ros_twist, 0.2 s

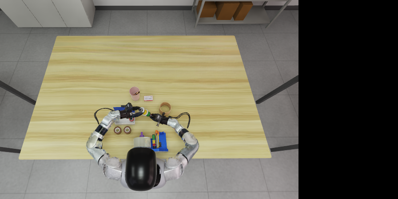R 336 -47 78, 41 83 -39, -91 36 -19, 20. L 339 29 186, 31 -91 -27, 85 40 -35, 45. Camera 14 -26 1101, 40 0 -92, 0 -100 0

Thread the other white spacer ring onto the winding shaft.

right_twist: {linear: {x: 0.002, y: -0.003, z: 0.001}, angular: {x: 0.00, y: -0.01, z: -0.01}}
right_gripper: {position: 0.000}
left_twist: {linear: {x: 0.000, y: -0.016, z: -0.026}, angular: {x: 0.00, y: 0.00, z: 0.00}}
left_gripper: {position: 0.038}
